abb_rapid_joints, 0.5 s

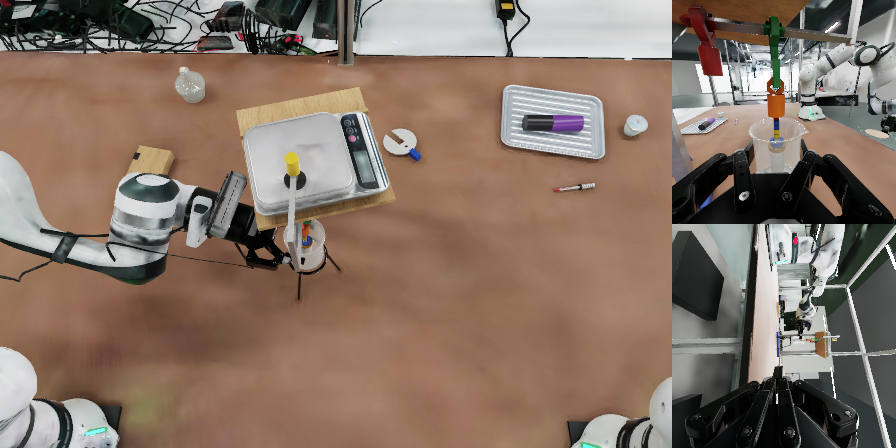R joints 140 59 10 -96 -62 68 73, -232 -114 57, 92 40 1, -1 -1 100, 2. L joints 47 68 -78 -140 -55 159 143, 342 71 198, -23 -97 -13, -97 23 0, 68. Camera 3 0 1023, 42 2 -91, 3 -100 -1
T_ROB_R: MoveAbsJ [140.2,58.6,9.9,-96.5,-62.4,68.5,72.6], vmax, fine, tool0;
T_ROB_R: g_MoveTo 2.2;
T_ROB_L: MoveAbsJ [47.0,67.6,-78.4,-140.0,-54.8,158.6,143.4], vmax, fine, tool0;
T_ROB_L: g_MoveTo 68.5;

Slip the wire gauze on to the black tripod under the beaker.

T_ROB_R: MoveAbsJ [135.9,44.5,10.3,-111.5,-63.5,71.0,72.0], vmax, fine, tool0;
T_ROB_R: g_MoveTo 0.3;
T_ROB_L: g_MoveTo 27.2;
